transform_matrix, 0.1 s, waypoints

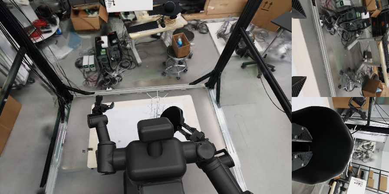R 251 -208 350, 75 62 -23, 66 -73 19, 21. L 587 338 190, 79 -21 -57, -26 -97 -1, 108. Camera -187 37 1452, 53 -2 -85, -8 -100 -2
right matrix: 0.057 0.658 0.751 0.251 0.293 -0.730 0.617 -0.208 0.954 0.185 -0.234 0.350; gripper: 0.021
left matrix: 0.553 -0.257 0.793 0.587 -0.154 -0.966 -0.206 0.338 0.819 -0.008 -0.574 0.190; gripper: 0.108

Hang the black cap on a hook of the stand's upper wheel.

right matrix: 0.063 0.658 0.750 0.255 0.295 -0.730 0.616 -0.205 0.953 0.183 -0.240 0.344; gripper: 0.000
